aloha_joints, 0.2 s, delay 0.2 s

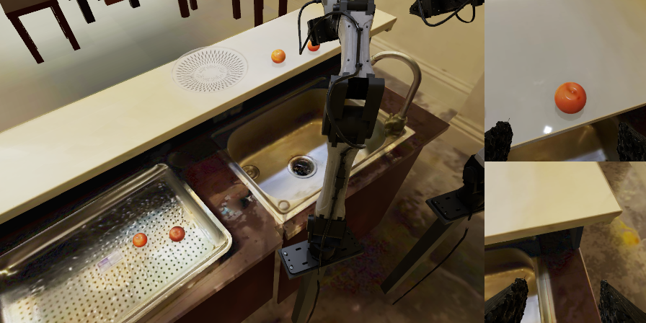R joints -7 92 106 -51 -7 -6, 446 -260 366, 81 3 -59, 4 -100 0, 51. L joints -29 111 121 -49 -19 -20, 489 27 334, 80 -7 -59, -3 -100 7, 71. Camera -278 487 814, 62 -15 -77, -31 -95 -6
[-0.500, 1.931, 2.119, -0.861, -0.327, -0.349, 0.76, -0.118, 1.598, 1.850, -0.884, -0.122, -0.098, 0.55]

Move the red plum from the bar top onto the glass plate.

[-0.501, 2.003, 2.143, -0.826, -0.355, -0.281, 0.77, -0.118, 1.598, 1.850, -0.884, -0.122, -0.098, 0.54]
